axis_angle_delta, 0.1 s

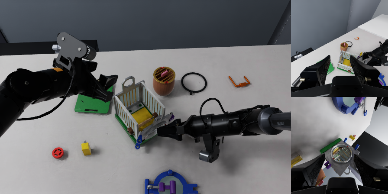R 332 -77 80, 22 82 -53, -45 56 69, 88. L 402 93 259, 65 -55 -53, -66 -75 -2, 59. Camera -8 16 719, 59 -4 -81, -6 -100 0

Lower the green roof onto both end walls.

right position: -0.7 0.1 0.4; rotation: 0.13 0.06 0.99 1.3; gripper: 8.7
left position: 1.0 1.2 2.5; rotation: -0.50 -0.50 0.71 9.3; gripper: 6.0
